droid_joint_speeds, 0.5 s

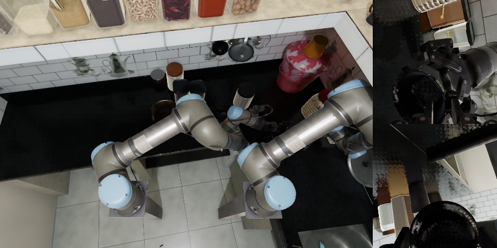R joints 27 -36 99 -86 -57 26, 407 -496 146, 10 93 -35, -96 18 21, 82. L joints 27 -15 69 -203 -122 -62, 400 -483 187, -11 -90 -42, -24 -39 89, 25. Camera -126 43 1276, 46 0 -89, 1 -100 0

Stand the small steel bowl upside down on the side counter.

[-0.02, 0.04, -0.17, -0.19, -0.25, 0.72, 0.53, 0.07, -0.24, 0.27, 0.25, 0.04, 0.13, 0.71]
